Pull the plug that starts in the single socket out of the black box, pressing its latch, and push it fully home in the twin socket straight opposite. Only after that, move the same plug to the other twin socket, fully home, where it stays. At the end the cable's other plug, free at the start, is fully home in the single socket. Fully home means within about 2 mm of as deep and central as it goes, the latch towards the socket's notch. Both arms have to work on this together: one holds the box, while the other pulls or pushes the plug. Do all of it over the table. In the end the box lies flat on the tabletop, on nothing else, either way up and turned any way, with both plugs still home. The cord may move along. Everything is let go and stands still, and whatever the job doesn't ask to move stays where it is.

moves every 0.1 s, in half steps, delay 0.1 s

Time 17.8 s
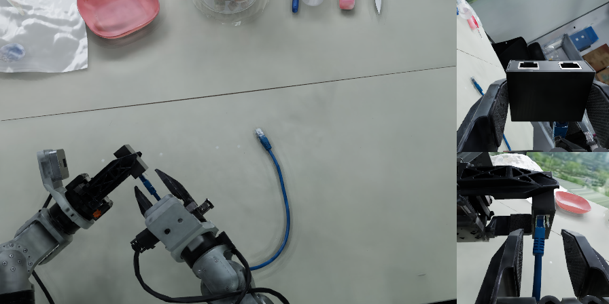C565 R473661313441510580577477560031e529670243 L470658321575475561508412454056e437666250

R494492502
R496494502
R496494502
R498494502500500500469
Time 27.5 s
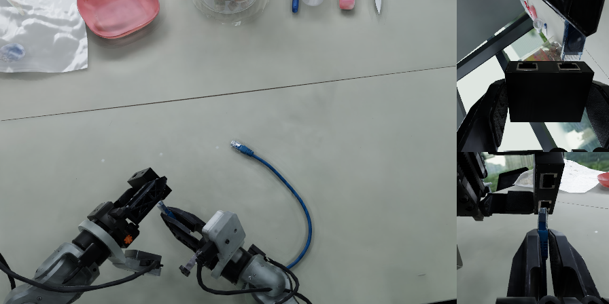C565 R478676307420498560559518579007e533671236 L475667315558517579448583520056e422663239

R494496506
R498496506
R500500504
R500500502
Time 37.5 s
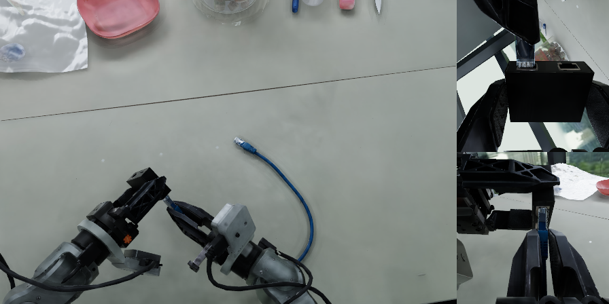C565 R480669306419498559558517580007e537670236 L475667315558518579448583520056e422663240

hold
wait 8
R502504494
R503508490
R503508490
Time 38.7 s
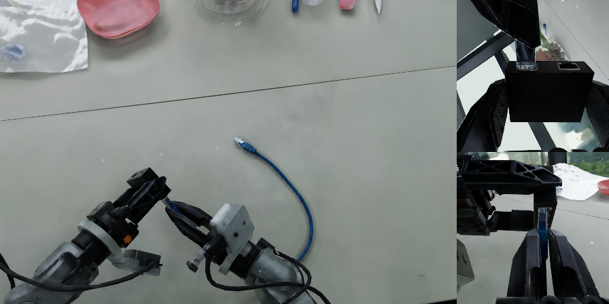C565 R480670306419498558557518580007e537670236 L475667315558518579448583520056e422663240

R504504494
R500502498
R498500502
R498500504
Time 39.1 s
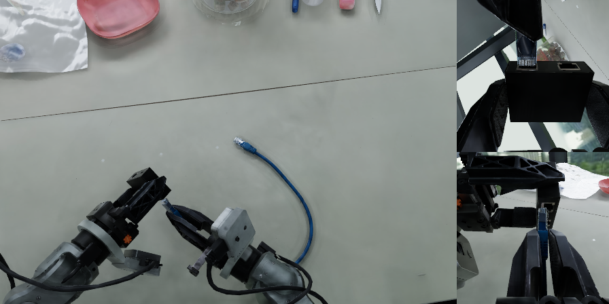C565 R480670305419498558557518580007e537670235 L475667315558518579448583520056e422663240

R496498506
R496500504
R498500504
hold
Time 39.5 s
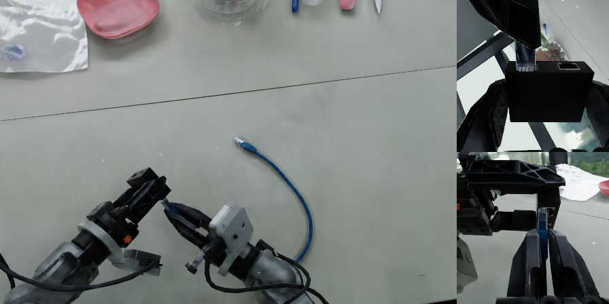C565 R480669306419497558557518580007e537670236 L475667315558518579448583520056e422663240

hold
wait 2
R500500504
R500500506
R501500508
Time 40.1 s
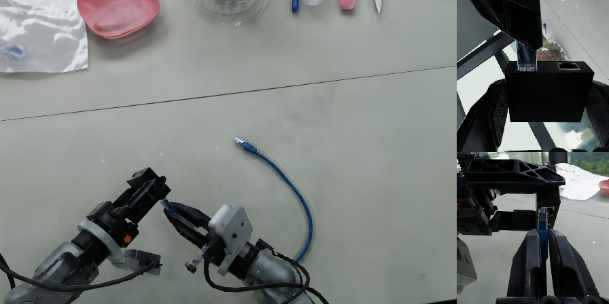C565 R479669306419498558557518580007e536670236 L475667315558518580448583519056e422663240

R501502508
R501500508
R501498508
R500496506
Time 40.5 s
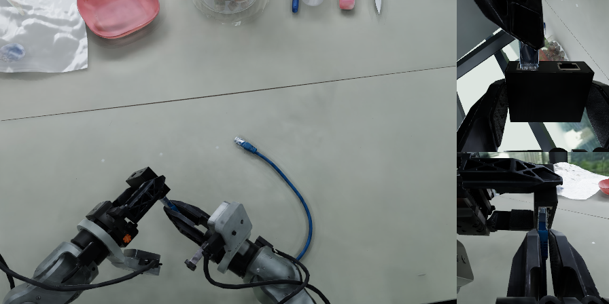C565 R479669307419498558557517580007e536670237 L475668315558518580447583519056e422663240

R498496504
R496494506 L502502498
R494490506502502500494 L506506494500502500490
R491484507504500502494 L513512489498504500490
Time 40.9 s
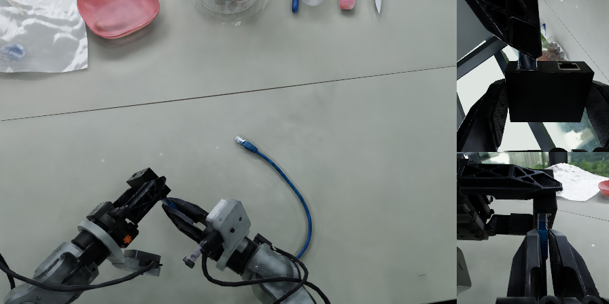C565 R479669307419498558557517580007e536670238 L475668315558518580448583519056e422663240

R491478507506500504494 L517516481496508502490
R489474507508500505494 L522520478492510503490
R489468507510500507494 L526526472490514503490
R489466507510500507494 L528528470490516503490
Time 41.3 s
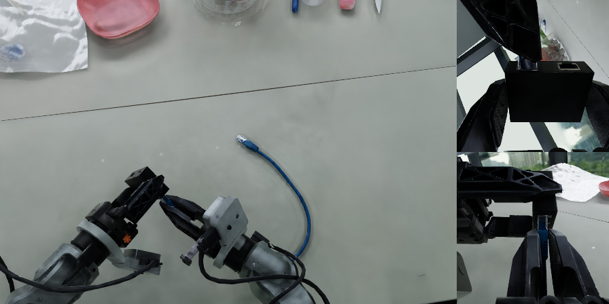C565 R478668308419499558557517580007e535670239 L474667316556517581448583519056e422663239

R491464507510500507494 L531528468490516503490
R494464506510500507494 L531528468490516503490
R494464506512500507494 L531528468490516503490
R494466506511500509494 L530526470490516503490
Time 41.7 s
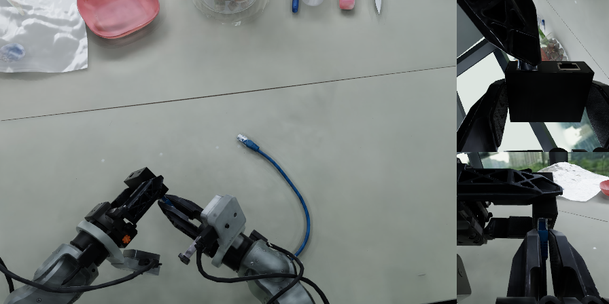C565 R477668308419499558557517580007e535670239 L474668315556517581447583519056e422663239

R494466506511500509494 L530526470490516501490
R496466506511500509494 L530526470490516501490
R496466506512500507494 L530526470490516501490
R496466506512500507494 L530526470490516501490
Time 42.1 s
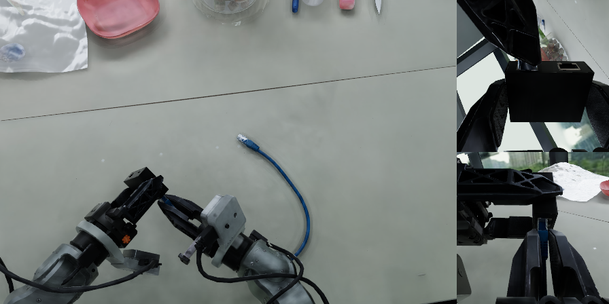C565 R477668308418499558557517580007e535670239 L474668315556517581447583519056e422663239

R496466506510500507494 L530526470490516503490
R500480502508500505494 L524518480494512502490
R504494498506500502494 L515508491496508500490
R506496498504500502494 L510502495498504500490
R504500500 L504498500500502500490
R502498500502502500526 L504500498
R502496502502502502526 L506502496
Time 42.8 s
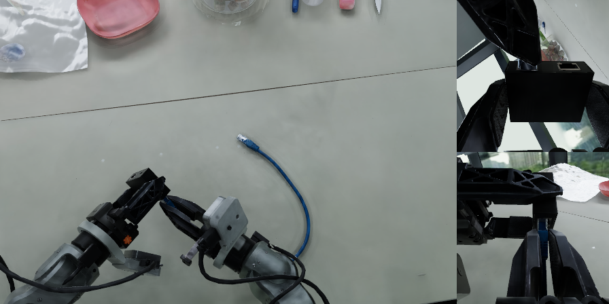C565 R478668308419498558557517580010e535670239 L475668315557518580447583519056e422663239

R502498502500502500519 L504500498
hold
hold
hold
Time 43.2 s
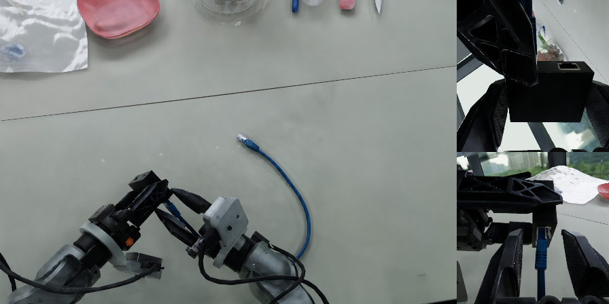C565 R478668308419497559558517580032e535670239 L475668314558519579447583519056e422663239

hold
R504500498 L500496502
R508498495 L498496502
R521492490 L498494504
R531488484 L496492506502498498490
R547486494494502494500 L493492508
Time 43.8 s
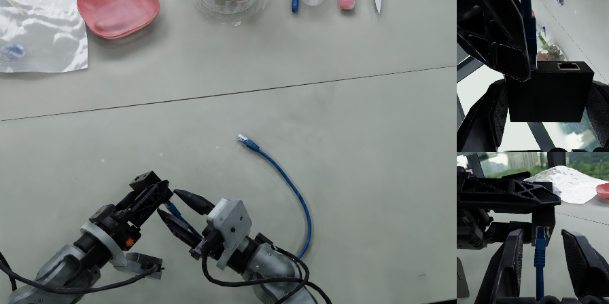C565 R480667307419498559558516580032e537669238 L476668314559519579447583520056e422663239

R556484506493504489500 L493494508
R567498539486510477500 L494496506
R575510566480516470500 L494496506
R582528586477518462500 L494494506
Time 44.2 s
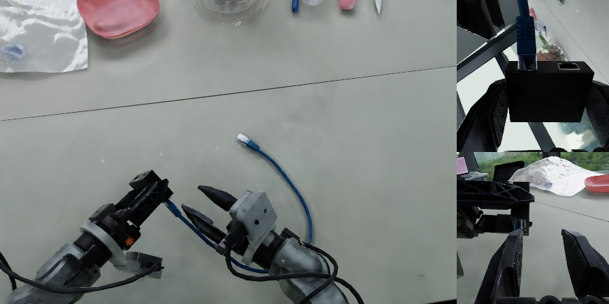C565 R489665310421509561561514578032e543666239 L476668315559518579448583520056e422663239

R587546595473522460500 L494496506
R585564595471522460500 L494496506
R583576591473524462500 L496496506
R574584578477520464500 L496496506
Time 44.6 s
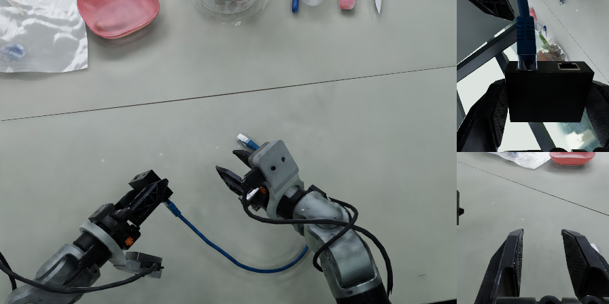C565 R501671326432534565571508570032e546659252 L475668315559518579448583520056e422663239

R569584567478518466500 L496496504
R556564550486514475500 L496496504
R543548535489510481500 L496496504
R525526518495506490500 L496496504
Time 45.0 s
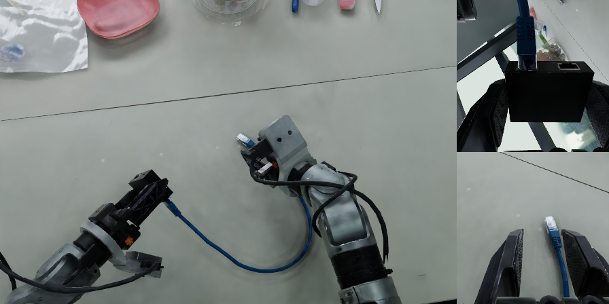C565 R511683336446552566578503562032e543655261 L475668315559518579448583520056e422663240

R515510511 L496496504
R508498505 L496496504
R508494507 L496496504
R506492506 L498498502
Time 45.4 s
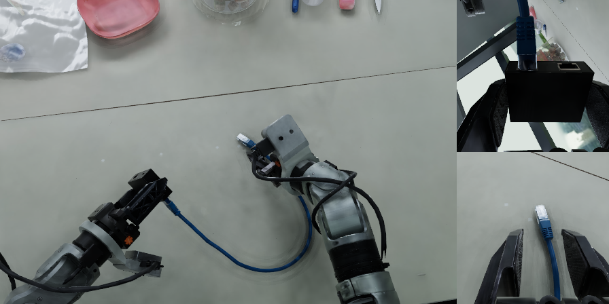C565 R512686337448556565579502561032e542654262 L475668315558518579448583520056e422663240

R506492506
R506492506
R506492506
R506492506
R506494506
R506496504
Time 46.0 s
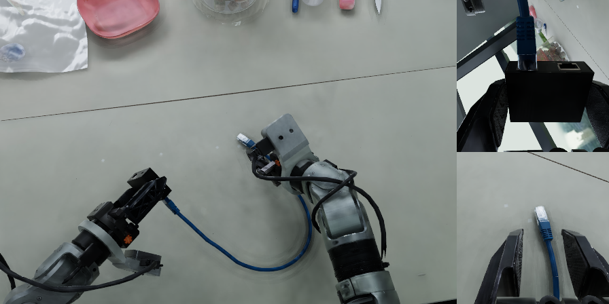C565 R512686338448555565579501561032e542654262 L475667315558518580448583520056e422663240

R504496502
R504496502
R504496502
R502498502
R502498502
R504496502
R504496502
R504496502
R502496502
R504498502
R502498502
hold
R500504506498502504500
R495510512495504510500
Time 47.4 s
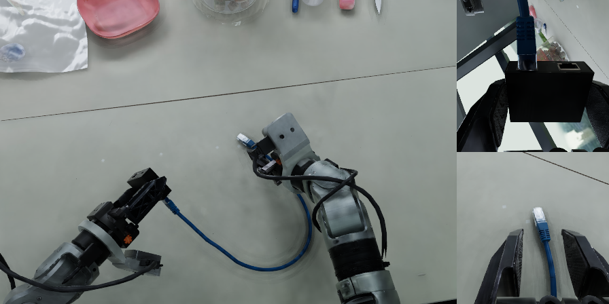C565 R513686338449555566579501561032e542653263 L475667315558518580448583520056e422663240

R489522519491508515500
R482532523486512521500
R486534521487512517500
R493534515489508511500
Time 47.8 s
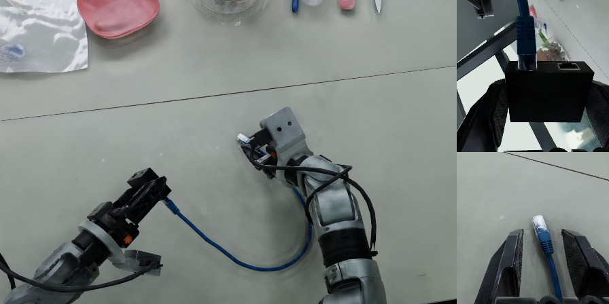C565 R510689342447554565581511557032e537652267 L475667315558518580448583520056e422663240

R499526508494504504500
R500520502
R500512498
R496508498
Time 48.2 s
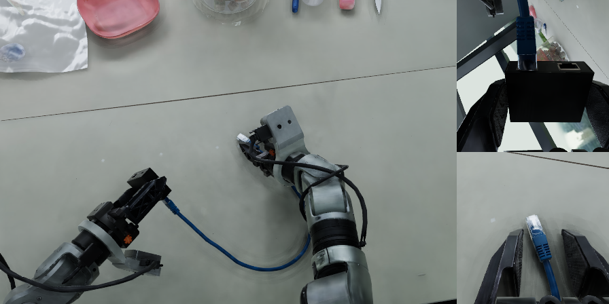C565 R510692344447554566583516554032e533650270 L475668315558518580448583520056e422663240

R496506498498500500468
R496506496498500500468
R494506498498498500483
R494504498500498500491
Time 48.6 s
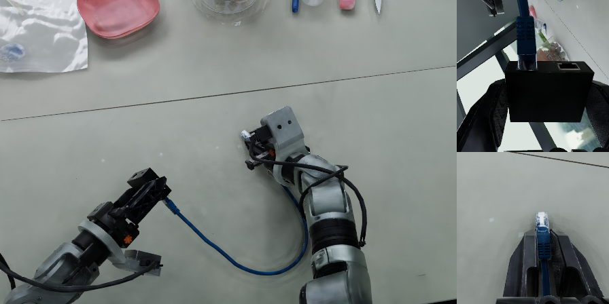C565 R510692344447554566583516554010e533650270 L475668315558518580448583520056e422663240

R496504498498498500491
R496504498500498498491
R496496494498498500491 L500498500497500492490
R496486494 L500498500491500483490
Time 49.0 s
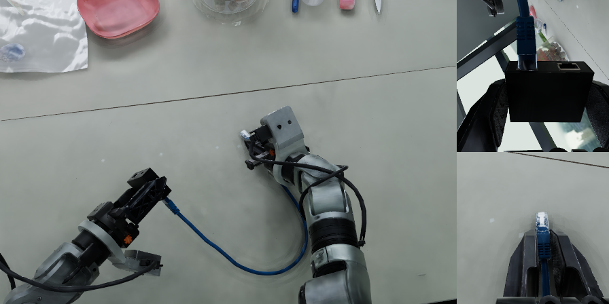C565 R510692344447553566583516554010e533650270 L475668315558518580448583520056e422663240

R495464490498496506491 L498496498483498465490
R495446488497496510491 L496496498474496452490
R491442481497492516491 L498494496467498439490
R486448477495490518491 L498490498463500435490
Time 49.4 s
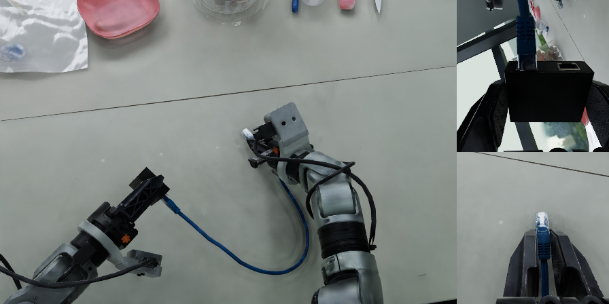C565 R511688342445554564582518555010e536651268 L475667315560515579461591512056e423664239

R486460469494488522491 L498492496461502431490
R487468465492488525491 L498492494459504429490
R489470465492488527491 L498492494457504429490
R489470465494488528491 L498490494457504429490
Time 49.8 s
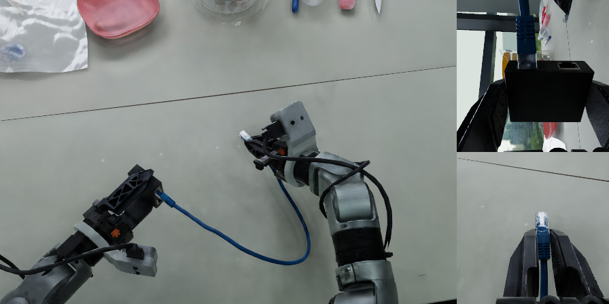C565 R509680337435548558575530559010e541652265 L475666314564507576503599488056e425666237

R489472465494486526491 L498490494457506429490
R489470465494486528491 L498492494457506429490
R485474463492486527491 L499490492457508429490
R483476459492486529491 L499490492455510428490
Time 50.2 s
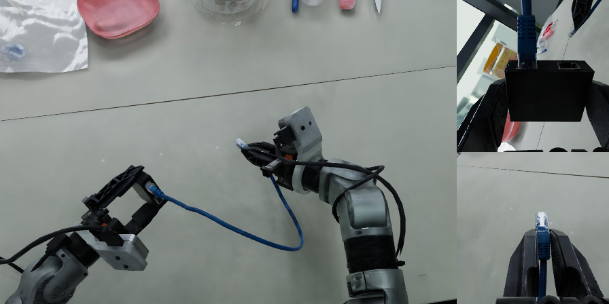C565 R507676331424540551565543563010e543652263 L475664313567499574541584464056e427668236

R479478456492486531491 L499490492455514430490
R477478456492486531491 L499490492455516430490
R475478454492486531491 L499490492453516432490
R473478454492484531491 L498490494453516432490
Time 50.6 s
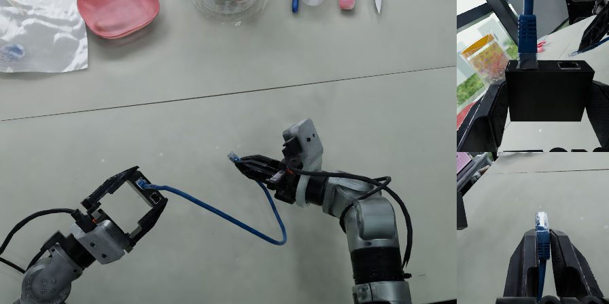C565 R504673324415529543552556565010e545654260 L475663312570492570564549442056e430669235

R471480454491484533491 L498490494453518432490
R471482454491484533491 L501488492455518430490
R468484451489484533491 L499490492453520432490
R464482449489484533491 L499490492453522434490
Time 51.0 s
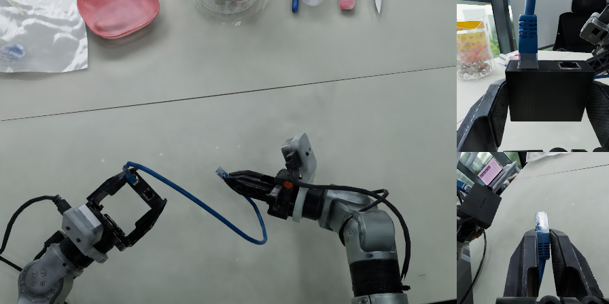C565 R500671317407515534535566566010e545657257 L475661311572483567569504427056e432671234

R458484447489482535491 L499490492453524436490
R458484447491482535491 L501488492453526436490
R456486446491482535491 L500488494453526436490
R454486444489482535491 L500486494455526438490
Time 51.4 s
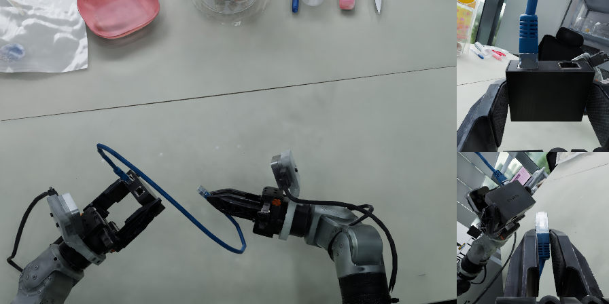C565 R494669310404501526518574565010e543660254 L474660310573477564556465424056e433671234

R452484444489482535491 L500486494458526443490
R452482444489482533491 L500486494460526445490
R459484455492486527491 L500488496469522458490
R467484465494488522491 L500488496478516466490
